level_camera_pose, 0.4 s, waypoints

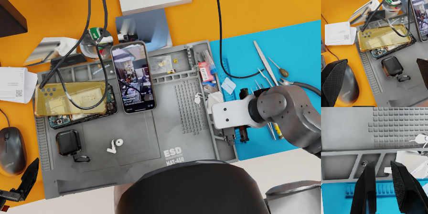R 137 650 83, -46 88 -7, -17 -1 99, 17. L -261 525 3, 17 59 79, 98 -4 -18, 82. Camera 698, 0 98 18, 100 0 0
R534663271454588493483499599017 L435631251517559579598496482082

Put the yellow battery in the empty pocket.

R516663293473596498495501600018
